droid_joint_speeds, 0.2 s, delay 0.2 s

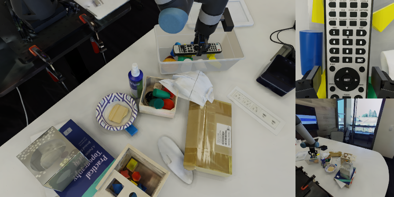R joints -157 -42 102 -149 -88 -23, 507 368 59, -3 2 -100, 72 -70 -4, 58. Camera 716 -191 670, -30 34 -89, 74 67 1

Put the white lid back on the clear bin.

[0.00, -0.10, 0.02, 0.09, 0.00, 0.00, 0.32]
